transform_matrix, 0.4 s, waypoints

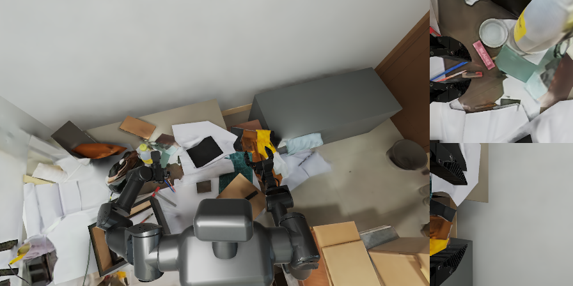R 490 -229 246, 96 15 -24, 16 -99 3, 105. L 416 322 66, 22 1 -98, 12 -99 2, 32. Camera 28 21 1394, 41 -2 -91, -6 -100 -1
right matrix: 0.235 0.160 0.959 0.490 0.066 -0.987 0.149 -0.229 0.970 0.028 -0.243 0.246; gripper: 0.105
left matrix: 0.967 0.122 0.221 0.416 0.124 -0.992 0.007 0.322 0.221 0.021 -0.975 0.066; gripper: 0.032

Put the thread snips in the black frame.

left matrix: 0.965 0.194 0.175 0.435 0.191 -0.981 0.031 0.312 0.178 0.003 -0.984 0.037
